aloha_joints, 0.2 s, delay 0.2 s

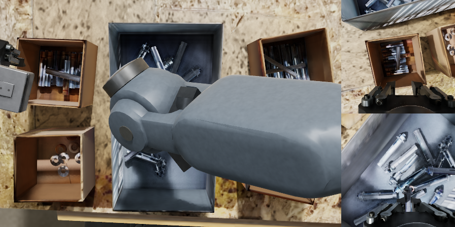R joints -131 -81 81 103 -19 34 -41, 359 21 46, -1 1 -100, -61 79 1, 12. L joints 96 58 -49 -110 -53 16 49, 408 232 167, 0 0 -100, -97 25 0, 30. Camera 394 -1 836, -7 0 -100, -1 -100 0
[1.676, 1.009, -0.863, -1.918, -0.920, 0.285, 0.849, 0.29, -2.287, -1.421, 1.411, 1.792, -0.327, 0.586, -0.708, 0.11]

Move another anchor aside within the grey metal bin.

[1.676, 1.009, -0.863, -1.918, -0.920, 0.285, 0.849, 0.29, -2.241, -1.304, 1.500, 1.854, -0.007, 0.330, -0.836, 0.00]
